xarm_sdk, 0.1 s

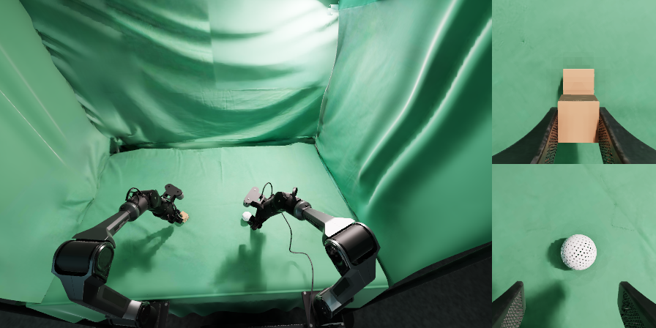R 311 -90 83, 25 41 -88, 82 -56 -3, 71. L 334 230 73, 26 -19 -95, -58 -82 1, 29. Camera -109 -34 896, 65 -3 -76, -6 -100 -1
right.set_servo_cartesian([310.9, -89.7, 82.8, -178.2, -28.4, 54.7])
right.set_gripper_position(605)
left.set_servo_cartesian([333.9, 230.5, 72.8, 179.3, -18.8, -35.0])
left.set_gripper_position(248)

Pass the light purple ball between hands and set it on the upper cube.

right.set_servo_cartesian([323.8, -77.5, 62.4, -179.2, -28.5, 55.5])
right.set_gripper_position(612)
left.set_servo_cartesian([353.1, 215.1, 70.3, 179.2, -18.8, -34.9])
left.set_gripper_position(210)
